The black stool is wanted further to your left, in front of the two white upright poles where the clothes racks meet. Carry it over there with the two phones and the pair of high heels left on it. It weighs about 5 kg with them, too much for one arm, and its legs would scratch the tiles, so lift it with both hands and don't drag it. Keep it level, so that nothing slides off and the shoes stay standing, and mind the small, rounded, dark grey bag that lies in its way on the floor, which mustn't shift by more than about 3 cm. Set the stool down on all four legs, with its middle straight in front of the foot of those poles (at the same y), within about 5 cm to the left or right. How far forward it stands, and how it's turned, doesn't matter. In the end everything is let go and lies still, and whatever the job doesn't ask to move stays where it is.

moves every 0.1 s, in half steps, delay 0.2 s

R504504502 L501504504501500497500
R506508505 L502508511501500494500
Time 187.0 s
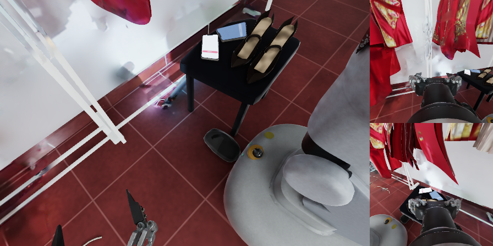C561 R600584428422558522527500596104e708555337 L461582259457526586589499545104e575600202

R512514506e511458498 L503514518503502491500e511474470
R515516507e513446498 L503518522506502488500e512464460
R518522509496502498500 L506526523504504485500
R515518511 L506524523504504485500
R511514509e505468504 L503514515503502491500e502472472
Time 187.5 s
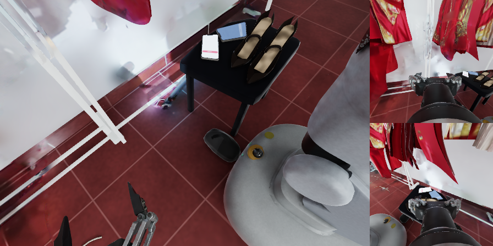C561 R602586429421558522527500596104e709549336 L461584263459526588589491544104e577595197

R512514506e506460505 L503514518503502491500e503464466
R516518509497500499500 L506524520500504486500
R515518511 L506524523504504485500
R514518510496502501500 L503520522505502487500
R513518508e502480506 L503518522504502485500e493466468
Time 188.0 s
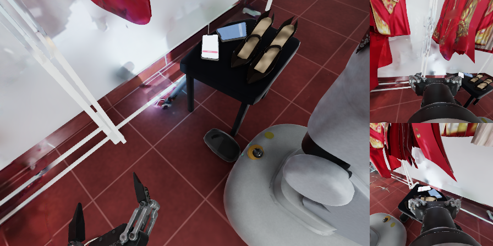C561 R605589431421558521527502596104e710544337 L462589268464527589589480541104e576590192

R513516508497502502500e503476508 L504516524504504485500e489454456
R514520510 L509528520501504484500
R514520510496502501500 L508526522504502485500
R514518510 L506520523506504484500e483468473
R511516509497500499500 L503516522505504487500e477456463
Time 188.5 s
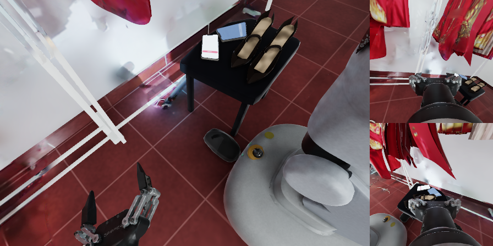C561 R607593433421557521529505596104e711541338 L463593273470528591586467539104e573585187

R511516509496502501500 L505526518500504486500
R510516508 L508524522503504483500
R513516508497502502500 L506518523504502485500e475472478
R511516509496500501500 L504518524504502485500e472460471
R511514509496500501500 L508524519501504484500
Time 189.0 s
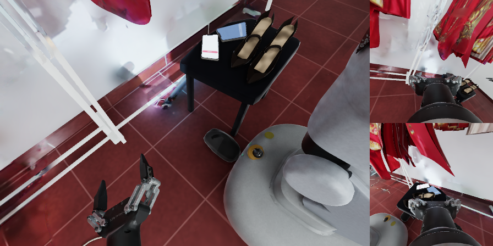C561 R610597435420557520530508595104e711541340 L464597279476527593582454534104e568580182

R508512509497502502500 L508522519503504486500
R510514508 L506518520503504486500e469470480
R510516508497502502500 L504518524504504485500e461458476
R511516509494502502500 L508526522501504484500
R508514509 L507524517501502484500
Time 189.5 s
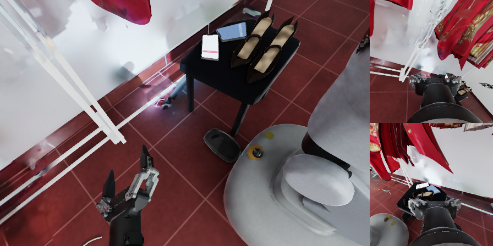C561 R613601437420557519530511595104e710541341 L465600284482526595577444530104e562574178

R508514509496502501500 L506516520503502486500e465468485
R507516507 L506516523503502486500e455456480
R508516509495502503500 L512526521501504484500
R510516508495502503500 L509526520503504483500
R510514508496502501500 L505520521503504486500e453468491
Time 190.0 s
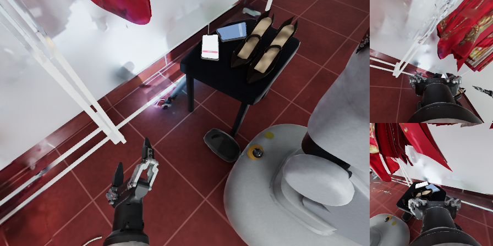C561 R615605439420557518532515594104e710542344 L467605291488526596569433527104e552566174

R507514507496502501500 L505516521501502487500e446454489
R507514507495502503500 L511524519500504486500
R510516508495502503500 L511524519501504484500
R508516509494502502500 L506520523504502485500e451474502
R507516507 L506518523503502486500e445466501
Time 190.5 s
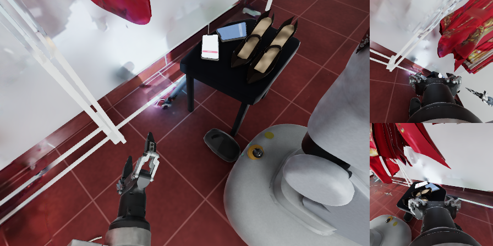C561 R617608441419556517533520592104e710543346 L469610296494524597560423523104e541560173

R507516507494502502500 L511526519500504486500
R507516507494502502500 L509524520501502484500
R507516507494502502500 L506518523503502486500
R507514507494502502500 L509518523501504487500e449478511
R508514509495502503500 L508518522501504487500e444472514
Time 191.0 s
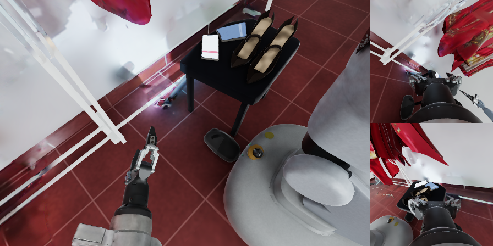C561 R619612442418555515534525591104e709544348 L471615302499522598550415519104e531556174

R505510507 L507514514502502492500
R506512505496502501500 L506514515502500492500
R505512507494502502500 L505514521502502489500e470500513
R506516505494502502500 L507516524503502486500e467502516
R507516507494502502500 L506516523501502487500
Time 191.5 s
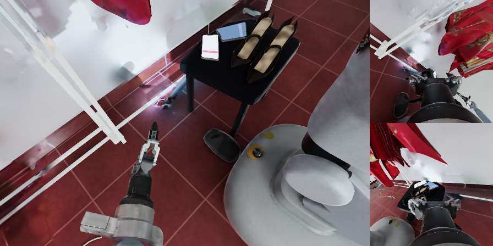C561 R620615444417554514535529589104e709545351 L473618307504520598541410517104e522555177

R506514505494502502500 L509518523501502487500
R505514507 L505514521502502489500
R506516505494502502500 L506514523503500491500e486518515
R505514507493502505500 L506514523503500491500e483514514
R507516507494502502500 L510518522502502489500
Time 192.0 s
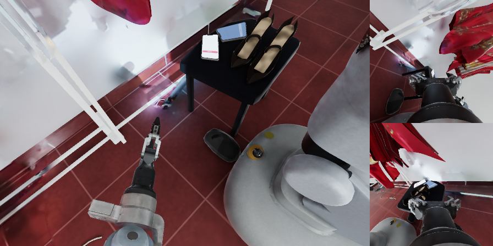C561 R622619445417554513536533587104e708545353 L475622312508518598531406515104e518559181

R506514505494502502500 L507516524502502489500
R505514507494502502500 L507514524502500489500
R505516507494504502500 L506514523502500489500e484512516
R503514505494502502500 L506514520500500490500e477504516
R503514505494502502500 L506514520500502493500
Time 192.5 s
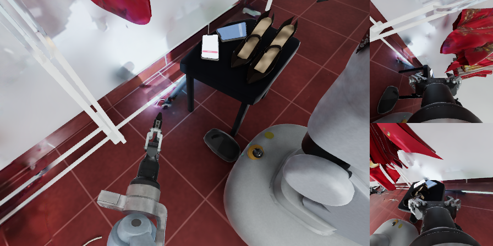C561 R623622446416553512536540584104e707547356 L477626319510515598521403512104e517566185

R505512507494502502500 L509514523502500492500
R505514504492502503500 L509516523502500492500
R505516507492504503500 L509514523502500492500e484512516
R505516507494504502500 L507514524502500492500e478506518
R503514505494502502500 L510516522502500492500
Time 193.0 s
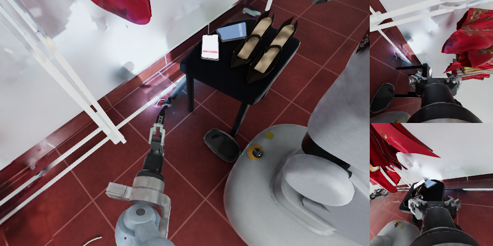C561 R624625447415551510537545582104e706548359 L480630324512513598514402512104e515570188

R503514505492502503500 L509516523502500492500
R503512505 L507512517500500493500
R503512505496502501500 L505510518501500494500e485504513
R501512504494502502500 L509512520501500494500e481504515
R502512503492502503500 L510516522501500494500
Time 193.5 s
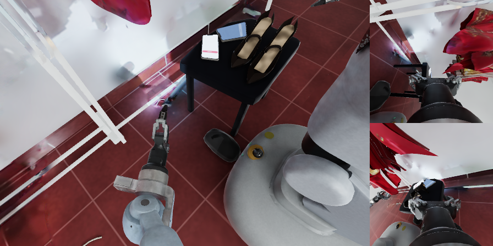C561 R624629448414550510538550578104e705549362 L482633330512511599506401510104e513575192

R503514505492502503500 L510516525501498494500
R503514505494504502500 L510516525500498493500
R502514506494504502500 L510514525503498493500e488510518
R503516505492502503500 L509514523503498493500e484508519
R502512503 L509514516
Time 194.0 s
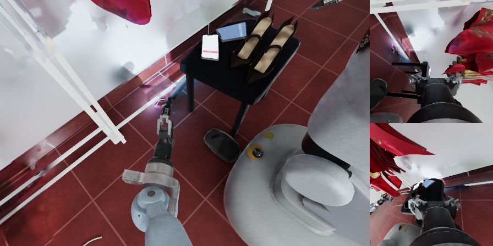C561 R625632449413549509538555574104e704551365 L484637335512509599500400509104e512578196

R502510503496502501500 L507510517501500497500
R501510504492504503500 L509512520501498497500
R501512504492504503500 L511514524499498496500
R501514504494502502500 L511514524501498494500e493512517
R501514504492502503500 L510514525e491510518
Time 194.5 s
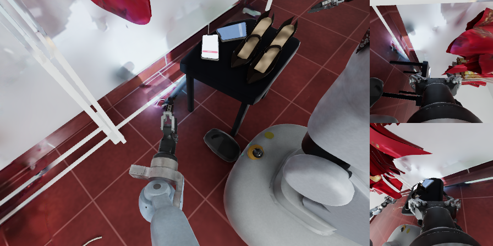C561 R625635450412547508539560570104e702553367 L487640340511508599496400509104e511581199

R501514504492502503500 L511516524501498497500
R502514503492502503500 L511514524502496496500
R501510504 L510510518
R501510504496504501500 L510512518
R499510503494504502500 L509514520499496498500e496508512
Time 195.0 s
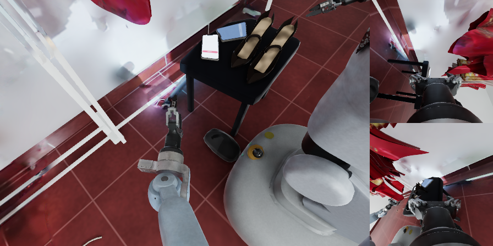C561 R625638450411545506538565565104e700555370 L490643346509506599493401507104e511585203

R499514503492502503500 L511514524e499512516
R501514504492502503500 L516512523502498499500
R500512507492504503500 L513512525
R501512504492504503500 L513516523500496500500
R499512503492502503500 L511516524500496500500
